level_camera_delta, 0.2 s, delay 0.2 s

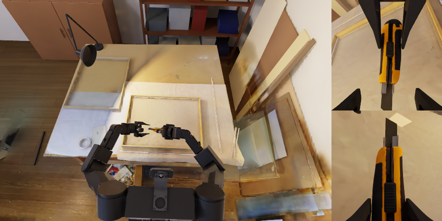R -15 1204 589, -55 71 44, 10 -47 88, 35. L -115 1178 587, 88 43 20, -5 49 -87, 55. Camera 1330, 0 85 53, 100 -1 0

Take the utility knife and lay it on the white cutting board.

R491489506504496499465 L497501504500502502502
